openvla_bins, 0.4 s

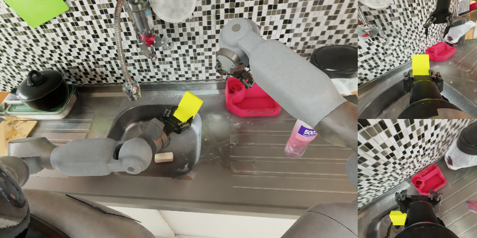R 200 -139 782, 22 16 96, 80 53 -27, 95. L 27 -30 839, 52 -46 72, 80 56 -22, 67. Camera 704, -13 -62 -78

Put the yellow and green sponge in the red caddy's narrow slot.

84 141 112 154 107 151 255 172 103 127 173 134 139 63
